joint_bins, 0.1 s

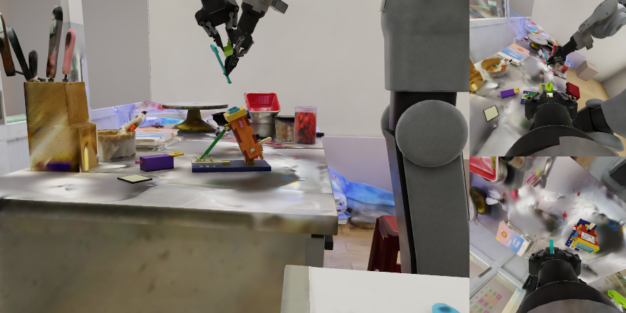R joints -102 -75 59 114 -35 29 -22, 495 -144 252, 40 -4 -91, -55 79 -27, 13. L joints 119 40 -64 -94 -95 20 55, 452 86 307, -6 -78 -62, -90 -23 37, 19. Camera 256 1110 236, 17 -97 -18, -99 -17 0

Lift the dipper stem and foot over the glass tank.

129 128 133 129 141 123 123 0 129 130 127 128 126 128 128 0
